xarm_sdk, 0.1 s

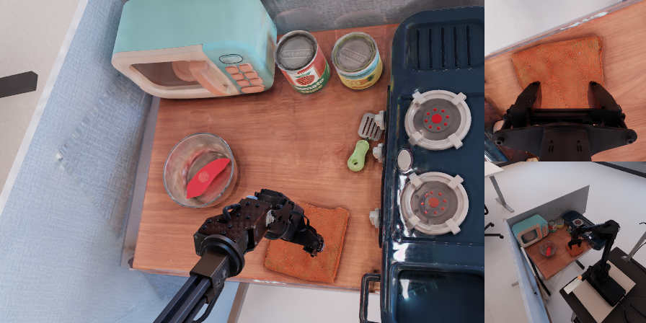R 251 -44 38, 1 0 -100, 34 94 0, 55. Camera 148 -256 740, 27 38 -88, 10 -92 -37
arm.set_servo_cartesian([251.3, -44.1, 38.4, -180.0, 0.7, 160.2])
arm.set_gripper_position(841)

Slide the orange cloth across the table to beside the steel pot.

arm.set_servo_cartesian([248.7, -41.2, 18.2, -180.0, -0.6, 160.4])
arm.set_gripper_position(850)
